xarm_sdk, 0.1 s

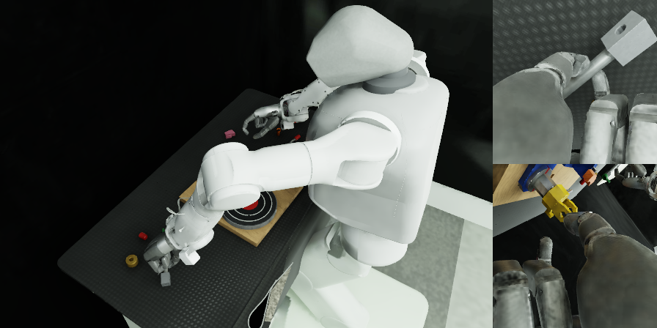R 464 -140 117, 8 82 -57, -99 12 2, 26, tips -42 -79 196, -39 -112 195, -21 -77 97, -3 -80 91, 17 -87 79. L 417 464 56, -13 14 -98, 77 64 -1, 10, tips -40 91 190, -39 107 190, -20 80 101, 0 82 92, 19 85 84. Camera -75 837 1086, 35 -61 -71, -86 -51 1
right.set_servo_cartesian([464.4, -140.5, 117.1, 178.0, 55.5, -98.4])
right.set_gripper_position(228)
right.move_thumb(-42.5, -79.4, 195.9)
right.move_index(-39.0, -111.9, 195.1)
right.move_middle(-21.4, -76.6, 97.0)
right.move_ring(-2.9, -80.1, 91.3)
right.move_little(17.1, -86.7, 79.3)
left.set_servo_cartesian([417.0, 464.1, 55.9, -179.6, -10.9, 130.0])
left.set_gripper_position(85)
left.move_thumb(-39.9, 90.9, 190.1)
left.move_index(-39.3, 106.9, 190.4)
left.move_middle(-20.3, 79.7, 100.5)
left.move_ring(0.0, 81.8, 91.5)
left.move_little(18.9, 85.5, 83.9)

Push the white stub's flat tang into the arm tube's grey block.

right.set_servo_cartesian([456.0, -195.6, 106.1, 175.5, 44.3, -101.9])
right.set_gripper_position(217)
left.set_servo_cartesian([426.4, 416.6, 73.0, -177.1, -1.3, 140.7])
left.set_gripper_position(0)
